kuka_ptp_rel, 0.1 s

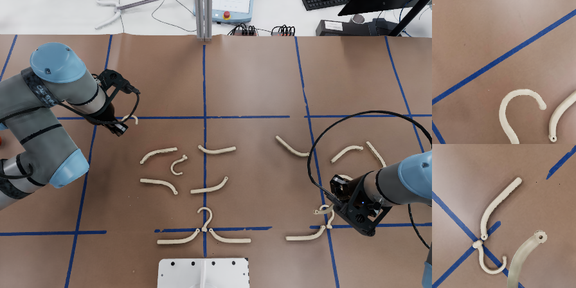R joints 28 -102 132 -78 109 -66, 267 -384 135, -1 0 -100, 70 71 -1, 11. L joints -44 -118 -102 -86 -120 -24, 492 255 134, 0 1 -100, -54 -84 0, 17. Camera 190 -22 798, 36 -3 -93, -3 -100 2

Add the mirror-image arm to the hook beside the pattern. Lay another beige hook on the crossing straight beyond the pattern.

R: PTP_REL {A1 -0.33, A2 -1.06, A3 0.36, A4 0.76, A5 -0.23, A6 1.22}
R: GRIP(0.0)
L: PTP_REL {A1 0.06, A2 -1.28, A3 0.96, A4 0.31, A5 0.02, A6 -1.00}
L: GRIP(0.0)
